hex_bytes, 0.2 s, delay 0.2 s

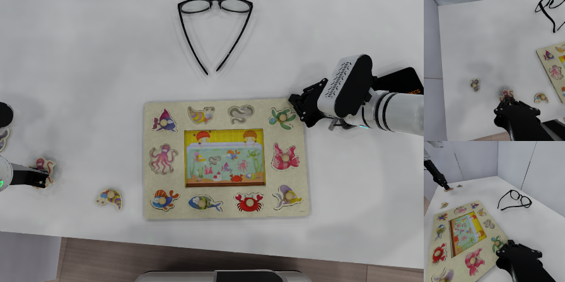R 124 831 269, -57 75 34, 51 0 86, 0. L -341 805 129, 4 99 16, 96 0 -28, 12. Camera 852, -4 97 23, 100 4 0

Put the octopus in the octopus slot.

800800800800800800FFF94AA3F8327B980891CFFF
